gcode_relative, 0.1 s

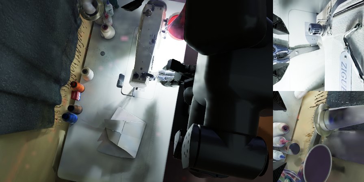R 370 -322 258, 77 25 -59, 30 -95 -1, 103. L 98 -61 71, 55 -3 -83, -3 -100 1, 65. Camera 185 208 1141, 3 -15 -99, -98 -20 0

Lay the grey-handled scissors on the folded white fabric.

T2 G91 G1 X2.4 Y-1.9 Z-3.2 A0.3 B0.0 C0.7 S64.9
